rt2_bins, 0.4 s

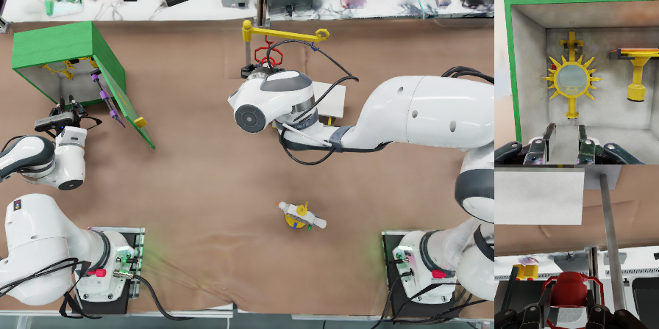R 536 -17 287, 80 -15 -58, 18 98 0, 40. L 536 712 110, 96 28 -8, 28 -96 0, 27. Camera -38 26 1051, 32 2 -95, 0 -100 -2

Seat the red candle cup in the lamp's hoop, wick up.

0 138 126 128 128 128 128 254 128 128 128 128 128 128 175
